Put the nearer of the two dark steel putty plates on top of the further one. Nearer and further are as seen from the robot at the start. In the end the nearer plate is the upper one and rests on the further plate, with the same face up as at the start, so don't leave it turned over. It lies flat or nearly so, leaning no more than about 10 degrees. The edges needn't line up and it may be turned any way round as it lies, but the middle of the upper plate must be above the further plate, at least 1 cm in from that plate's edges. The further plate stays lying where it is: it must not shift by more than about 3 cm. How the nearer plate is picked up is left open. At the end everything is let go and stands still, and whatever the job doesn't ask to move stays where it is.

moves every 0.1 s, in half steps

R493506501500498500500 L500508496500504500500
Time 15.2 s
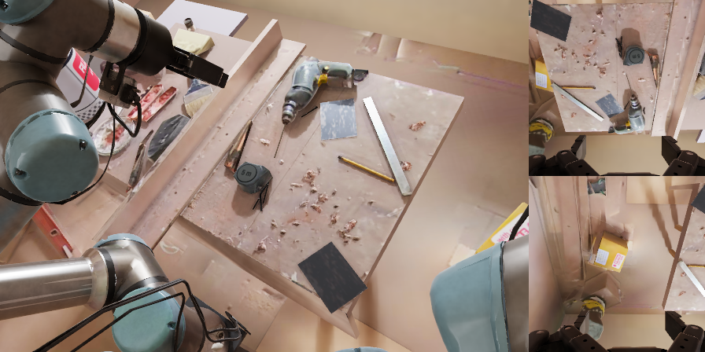C555 R565615300525588541416499555088 L447613380527587540419499558087

R485512503500494500500 L503514490500510500500
R464530508502488501500 L505534478502524501500
R446546512502480501500 L507552465502536501500
R422568520504472502500 L511576449504552502500
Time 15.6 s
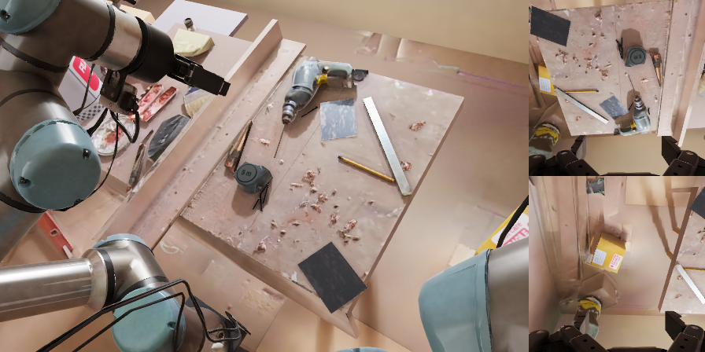C555 R561618300523588542414498551088 L448616378530587538424498565087

R404584524504464502500 L513596437504564502500
R385602529505456503490 L515614424503578504490
R372614532505452503490 L518628415504586505490
R363624536507448504477 L521638409504594505476
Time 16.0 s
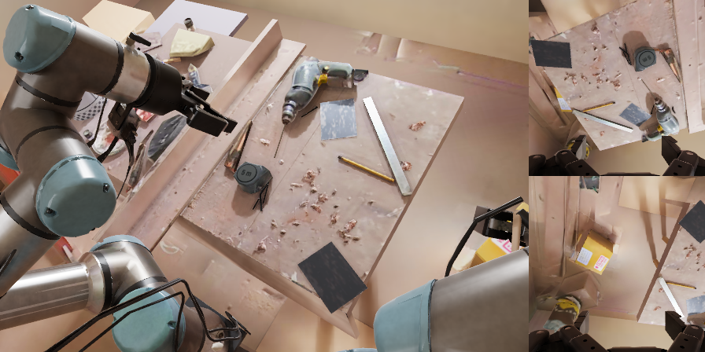C555 R549629304515587547407497536084 L449629369539588529446496584084

R359630539507446504477 L521644405505598503476
R359636540507444504468 L524648404505600503468
R358638542507444504472 L524650404505600503471
R361642544505444503467 L526650405505600503468
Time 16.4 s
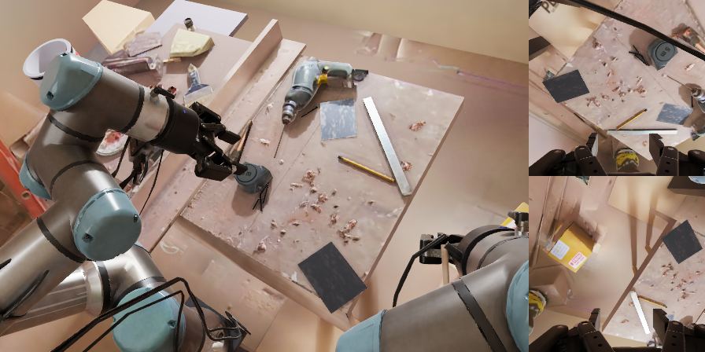C555 R532645308502586551401494514060 L452646358546588512485494599058

R363642545505444503472 L526652405504600502472
R366646547505444503473 L527652406504600502474
R368646548507444504478 L529654407503602504479
R372650550506444506485 L531654408504602505487
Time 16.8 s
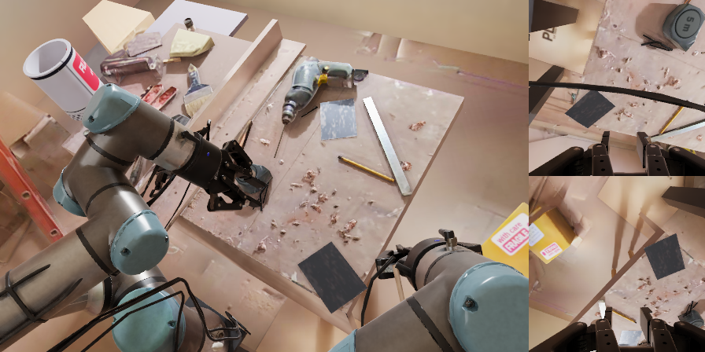C555 R516663314489585552401493490033 L456665347546588494527492596032

R375654551506444506490 L531654408504602505491
R381656552506444506500 L532654410505602503500
R385658554505444503500 L534652411504600502500
R394654555505446503500 L534646419504596502500
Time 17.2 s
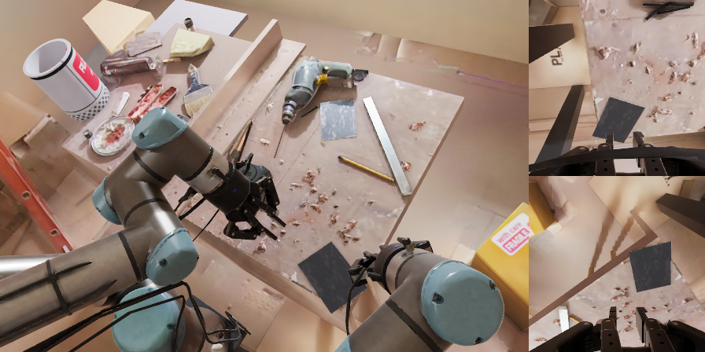C555 R502681321475583550406491467026 L460683336539590478564491576026

R403650555505450503500 L534642423503590504500
R419636550504462502500 L531626433503568504500
R432624547504476502500 L529614441501544503500
R449596536502486501500 L524588454502526501500
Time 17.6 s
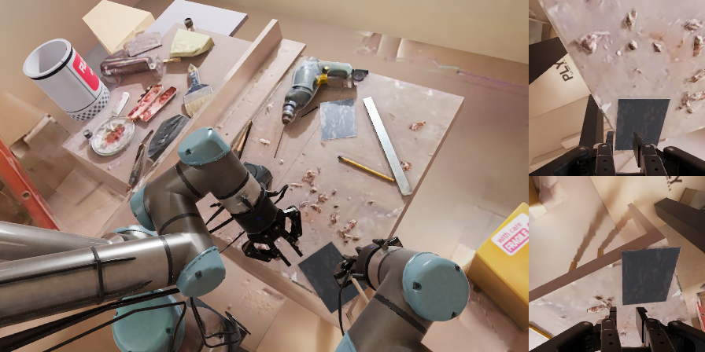C555 R492698327466582546413491452026 L464699328529590468584491554026

R463574528502494501500 L519568465500512500500
R474548518 L512544477
R485530510 L506526485
R493516505 L502514492
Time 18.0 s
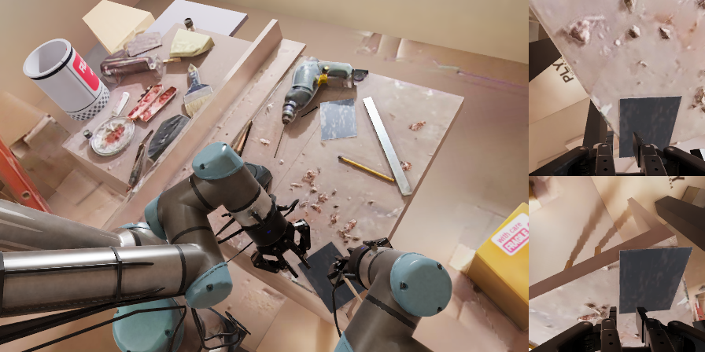C555 R489705330465581546414491450026 L466705325528590467586491550026

R496508503 L500508496
R499504502 L501504498
hold
hold
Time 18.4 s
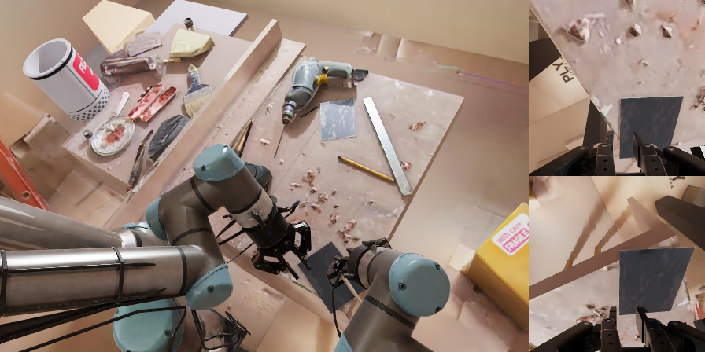C555 R488705330465581546414491450026 L466705325528590467586491550026

hold
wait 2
R497506505 L503508499
R494514511 L508516498
R488530518 L513532493
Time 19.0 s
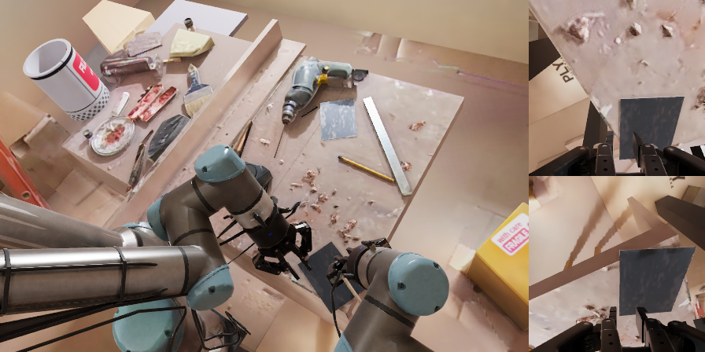C555 R488706331465582546414491450026 L467706325528590467586491550026

R483540527500498500500 L517544489
R482544529 L516546486
R482544529 L516546486
R488534523 L510536490
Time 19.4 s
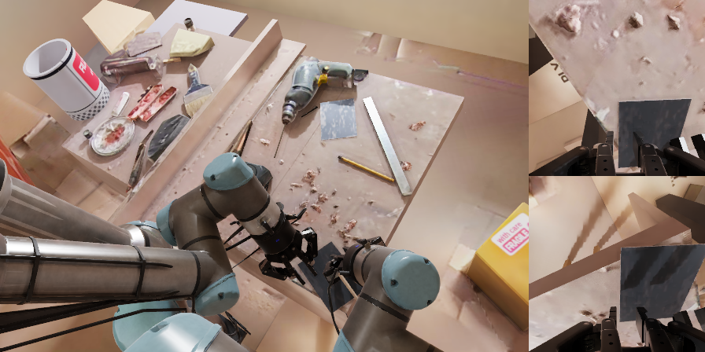C555 R486711334465582546414491449026 L469712323528590467586491550026

R491524518 L508526493
R496514512 L505516496
R498508508 L502508496
R500504504 L501504498
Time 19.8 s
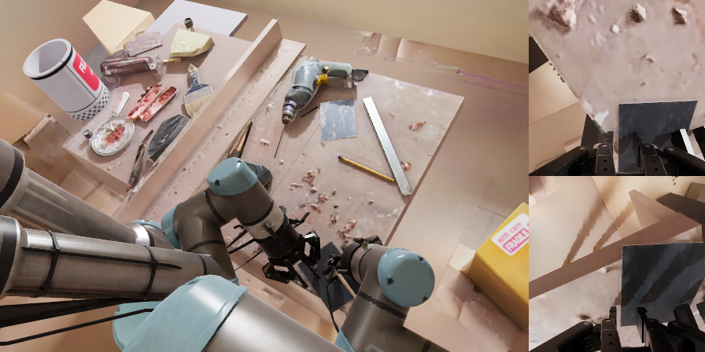C555 R485714335465582546414491449026 L469714322528590467586491550026

hold
hold
hold
hold
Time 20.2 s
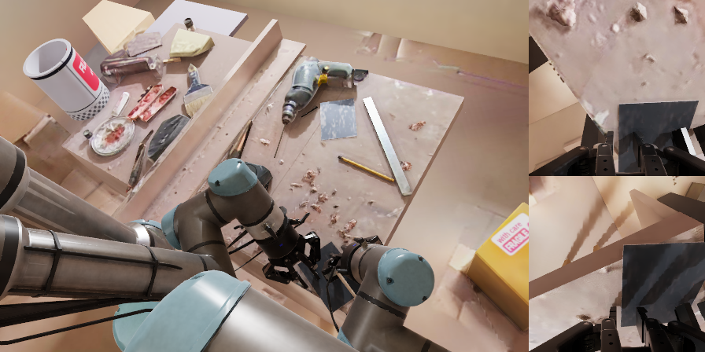C555 R485714336465582546414491449026 L469714322528590467586491550026

hold
R500502500 L502502501
R498504499
R498504499
R498502499
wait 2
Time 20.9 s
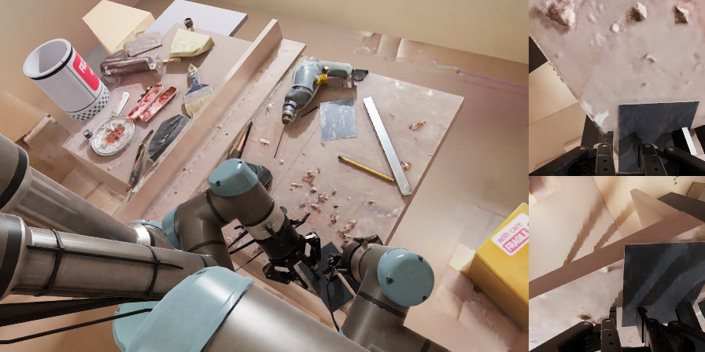C555 R485714336465581546414491449026 L469715322528590467586491550026

hold
hold
R497502496 L502502501
R497504496 L504502502
R498502499
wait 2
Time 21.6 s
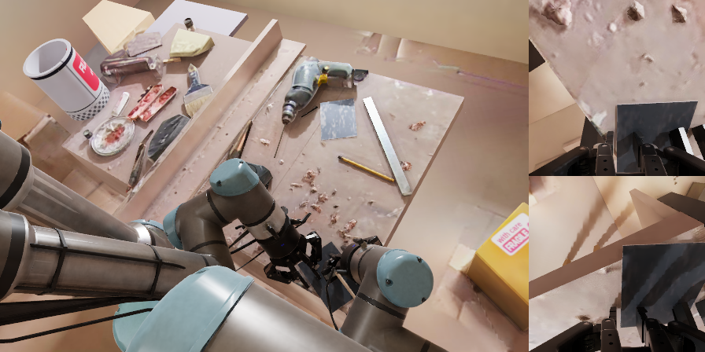C555 R485714335465581546414492449026 L470715322528590467586491550026

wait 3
R496502498
R497502496 L501502503
R496500495
R496500495 L503502504
R494500494 L503502504
R493500496 L503502504
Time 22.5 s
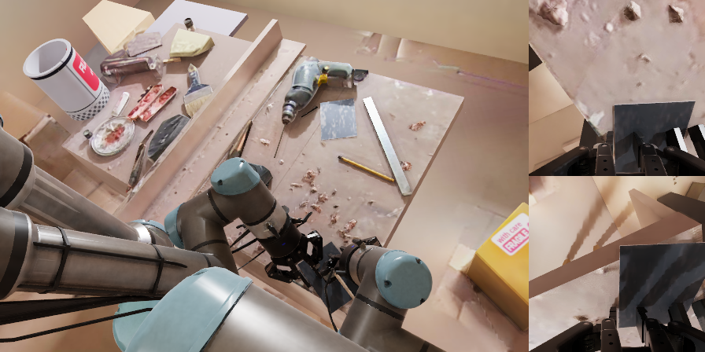C555 R484714335465581546414492449026 L471715323529590467586491550026

R500500500 L500500500
R500500500
R502498501
hold
R504498502 L498500499
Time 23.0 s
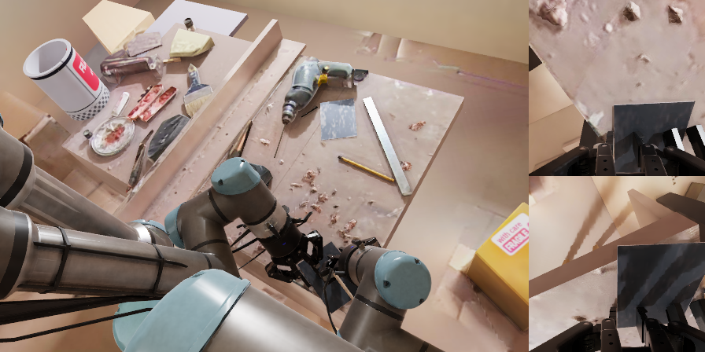C555 R484714335465581546414491449026 L471715323528590467586491550026

R505496503 L496498498
R507496504 L495498497
R509496505 L496498495
R506496506 L496498495
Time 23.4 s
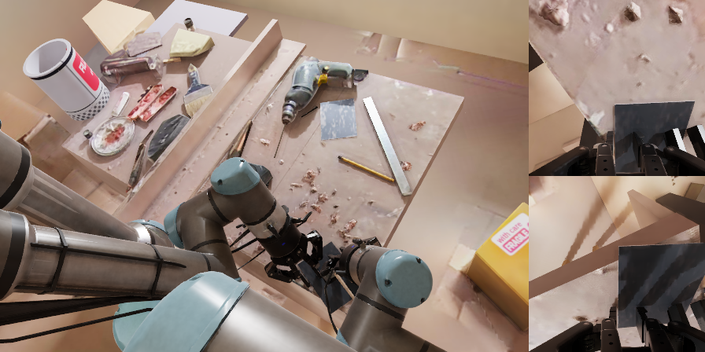C555 R484714335464582546414491449026 L470715323528590467586491550026

R504498505 L495500497
R503498504 L496500498
R503498504
hold
L498502499
R502502501
hold
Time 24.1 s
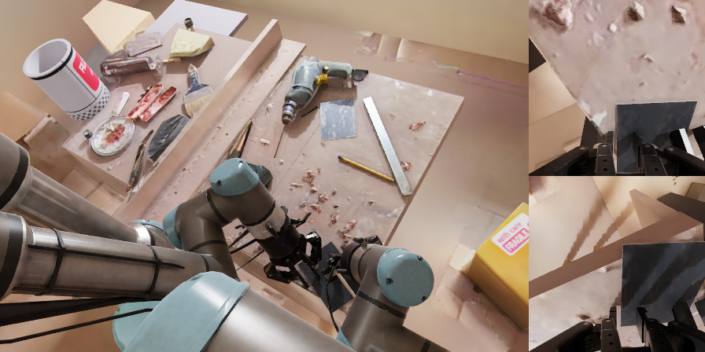C555 R485714335465582546414491449026 L470715323528590467586491550026

hold
hold
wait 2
R498502499 L500502500
L500504500
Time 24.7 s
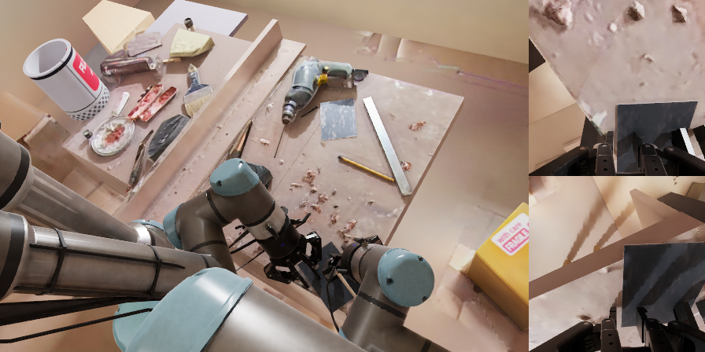C555 R485714336465581546414491449026 L470715322528590467586491550026

hold
hold
hold
hold
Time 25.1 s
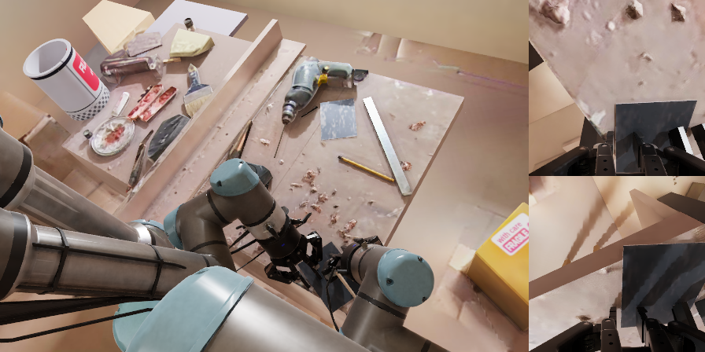C555 R485714335465581546414491449026 L470715322529590467586491550026

hold
L497502501
L497502501
L497502501
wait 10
L497500501
hold
hold
hold
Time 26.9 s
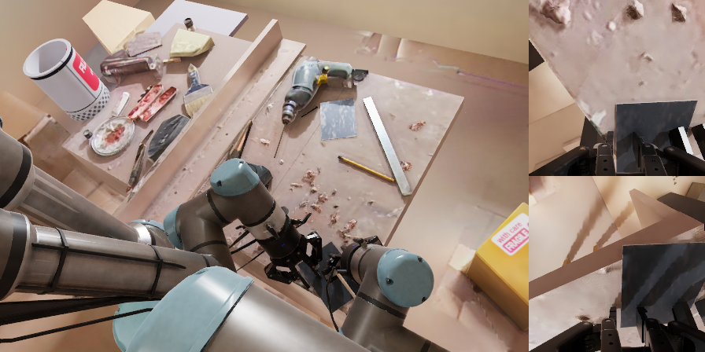C555 R485714335465581546414491449026 L470715322529590467586491550026

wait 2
R498500499
R496500498 L503500504
R496500498 L503500504
R495500497 L504500505
R493500496 L504500505
R492500494 L506500506
R494500494 L506500506
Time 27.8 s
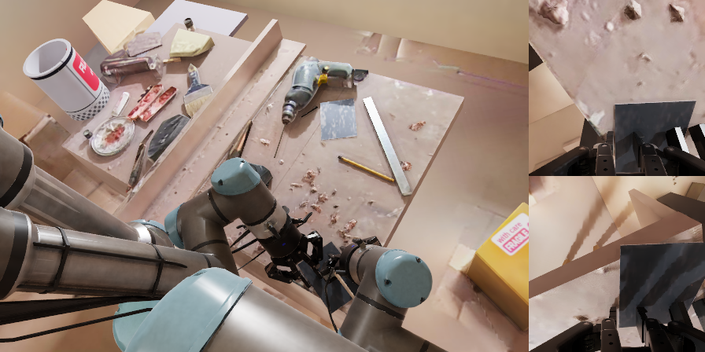C555 R484714335465582546414491449026 L471715323528590467586491550026

R494500494 L506498506
R493500496 L506498506
R493500496 L504498505
R495500497 L504498502
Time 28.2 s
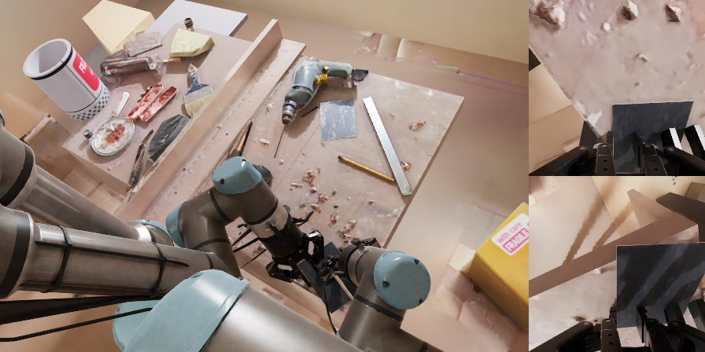C555 R484714335465582546414491449026 L471715323528590467586491550026

R496500498
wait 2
R496500498 L504500502
R496500498 L504500502
R496500498 L504500502
R496500498
R496500498
R496500498
R496500498
R495500497
R496500498
R496500498
R495498497 L502498501
R495498497 L502494501
R495492497 L504488502
R495486497 L504482502502500496500
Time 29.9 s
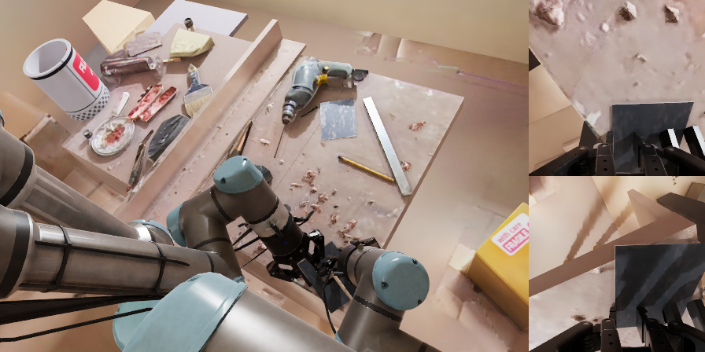C555 R484714335465582546414492449026 L471714323528590467586492551026

R496472503497500505500 L503468506503500495500
R497458510496500507500 L504456514505500491500
R500446530494500511500 L507444533506500489500
R501438548493500512500 L509436552507500488500
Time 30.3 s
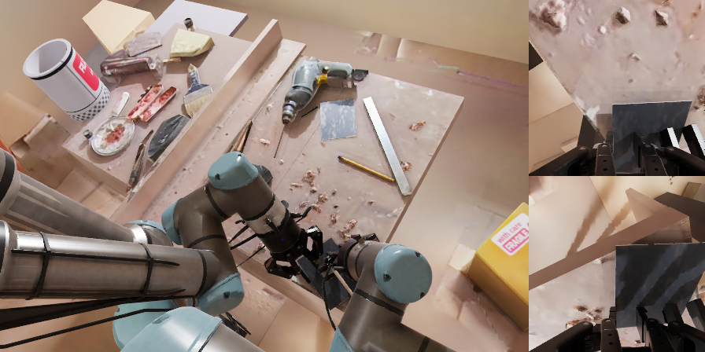C555 R484710336464582545414489450026 L471710325530590468586489550026

R503442574492498514500 L512440579508500486500
R506446596492498514500 L514446598508500486500
R507458619493496512500 L516456619508496486500
R508468634493494512500 L519466635507494488500
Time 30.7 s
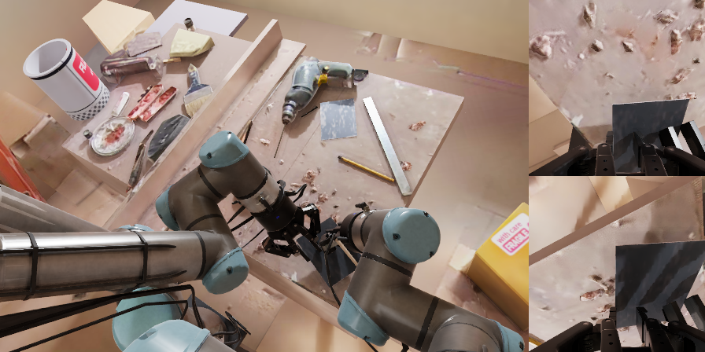C555 R485703347460581542415484450026 L473704335535589471585483550026

R507478644494488511500 L519478644505490491500
R505486652496484507500 L519486651504486493500
R503494656497480505500 L520492654503482495500
R502498658498478504500 L520496654502478496500
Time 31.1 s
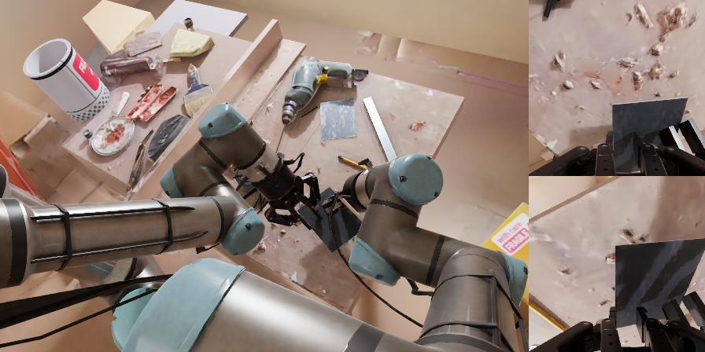C555 R487701365455581539419481445026 L475702353539589475581480555026

R501502659498474504500 L522500654501474498500
R500506658499472502500 L522502654501472498500
R500506658499470502500 L522504654501472498500
R500508658499470502500 L522504654501470498500
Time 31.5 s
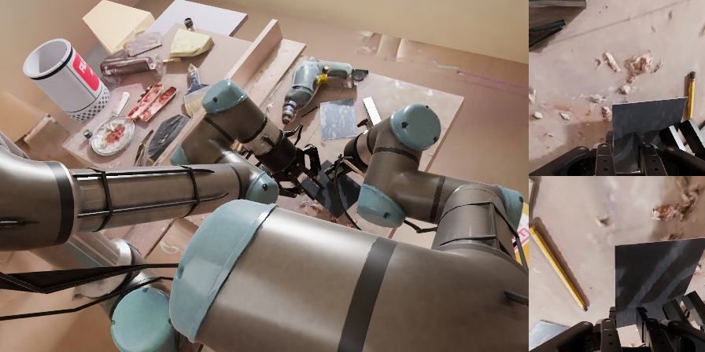C555 R488701384451581533425480437026 L478702371541589479575480563027

R500508658499470502500 L522504654501470498500
R501508657499470502500 L522506654501472498500
R501508655499472502500 L522506654501474498500
R502508653499474502500 L522506654501476498500
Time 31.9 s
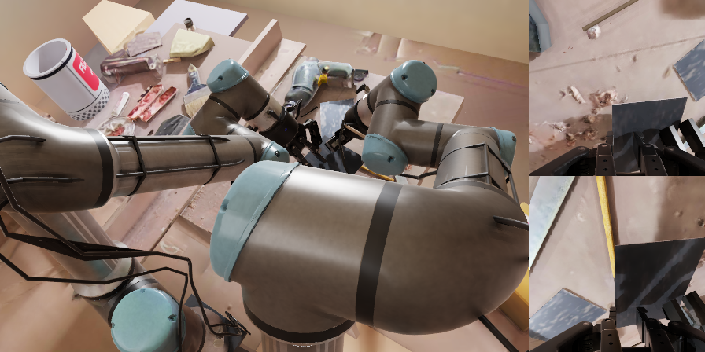C555 R489702403447581527433480428026 L480703389544589484567480572027

R503506649499478502500 L522504650500480500500
R503506644499482502500 L520504646500482500500
R502506632499486502500 L518504636502486501500
R503506622499490502500 L517504627502490501500
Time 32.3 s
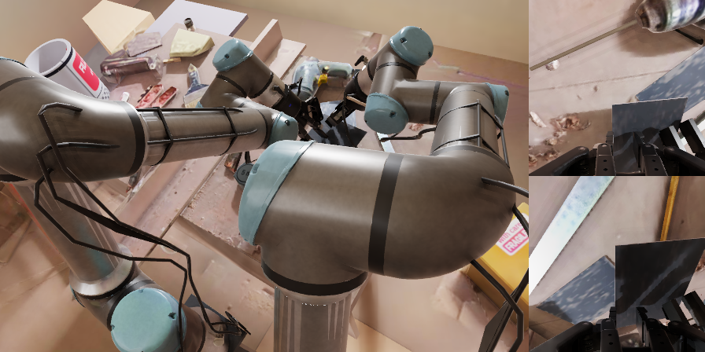C555 R491702421445581523439480423026 L483703406545589488561480577027

R501506605499494502500 L513504611503494499500
R502506590 L512502597
R498506567 L508502574
R498504551 L506500557
